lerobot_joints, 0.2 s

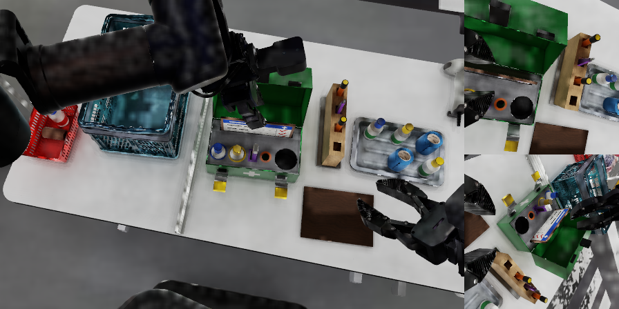R joints 37 -48 -19 -136 -28 36 34, 345 -232 222, 51 60 -62, 76 -65 0, 44. L joints -82 23 -88 -87 54 65 -24, 498 0 198, 10 -32 -94, -97 -25 -2, 36. Camera 149 3 913, 33 5 -94, 15 -99 0
{"right_j1.pos": 36.7, "right_j2.pos": -48.4, "right_j3.pos": -19.1, "right_j4.pos": -136.3, "right_j5.pos": -28.3, "right_j6.pos": 35.7, "right_j7.pos": 33.8, "right_grip.pos": 44, "left_j1.pos": -81.8, "left_j2.pos": 22.8, "left_j3.pos": -87.7, "left_j4.pos": -87.4, "left_j5.pos": 53.8, "left_j6.pos": 64.9, "left_j7.pos": -23.8, "left_grip.pos": 36}

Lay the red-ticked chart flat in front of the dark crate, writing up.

{"right_j1.pos": 36.7, "right_j2.pos": -48.4, "right_j3.pos": -19.1, "right_j4.pos": -136.3, "right_j5.pos": -28.3, "right_j6.pos": 35.7, "right_j7.pos": 33.8, "right_grip.pos": 45, "left_j1.pos": -88.2, "left_j2.pos": 21.2, "left_j3.pos": -99.6, "left_j4.pos": -84.7, "left_j5.pos": 43.9, "left_j6.pos": 54.8, "left_j7.pos": -40.8, "left_grip.pos": 35}
